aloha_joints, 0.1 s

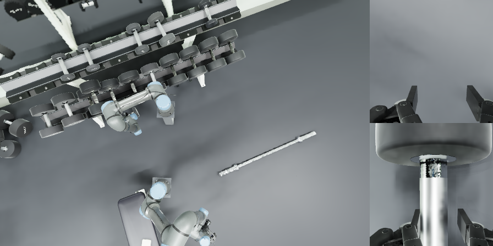R joints -60 -175 -106 -2 63 185, 465 -378 60, 5 -50 -87, -45 76 -46, 47. L joints 62 -125 -125 -19 100 7, -388 653 381, -10 -14 -98, 58 80 -17, 62. Camera -195 158 2266, 1 -21 -98, -100 -3 0
[1.081, -2.187, -2.174, -0.330, 1.745, 0.125, 0.71, -1.055, -3.059, -1.853, -0.039, 1.094, 3.225, 0.53]

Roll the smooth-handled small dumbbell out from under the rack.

[1.081, -2.187, -2.174, -0.330, 1.745, 0.125, 0.71, -1.050, -3.052, -1.861, -0.035, 1.107, 3.227, 0.53]
